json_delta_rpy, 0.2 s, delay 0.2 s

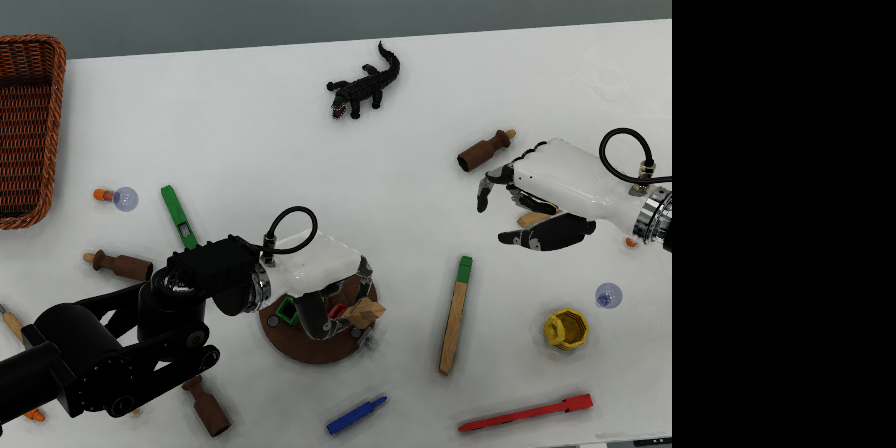R 391 -183 180, -29 78 -55, 83 49 27, 30, tips -66 117 167, -74 171 184, -68 118 134, -87 121 123, -107 124 112. L 332 -31 79, -47 -49 -73, 75 -66 -4, 13, tips 29 117 189, 31 169 199, 38 127 148, 59 132 142, 80 135 135. Camera 102 10 931, 37 -3 -93, -9 -100 0

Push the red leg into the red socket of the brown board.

{"right": {"grip": 0.38}, "left": {"position": {"x": 0.5, "y": 0.2, "z": -2.3}, "rotation": {"roll": -0.1, "pitch": 0.0, "yaw": -0.1}, "grip": 0.00}}
